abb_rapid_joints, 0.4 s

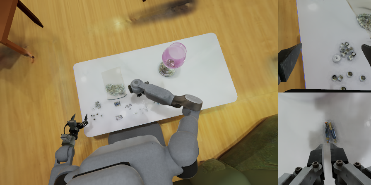R joints -30 57 -36 86 146 39 69, 372 -125 45, 0 0 -100, -99 -17 0, 13. L joints 117 -54 -44 -114 -29 4 10, 294 335 183, 78 -20 -59, -24 -97 2, 88. Camera 193 -97 1232, 15 -3 -99, -23 -97 0
T_ROB_R: MoveAbsJ [-29.8,57.5,-35.9,85.6,145.9,39.2,69.4], vmax, fine, tool0;
T_ROB_R: g_MoveTo 12.9;
T_ROB_L: MoveAbsJ [116.6,-54.4,-43.6,-113.9,-28.7,4.3,10.2], vmax, fine, tool0;
T_ROB_L: g_MoveTo 88.2;

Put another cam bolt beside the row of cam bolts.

T_ROB_R: MoveAbsJ [-32.4,59.5,-33.0,83.2,142.9,38.4,69.5], vmax, fine, tool0;
T_ROB_R: g_MoveTo 12.5;
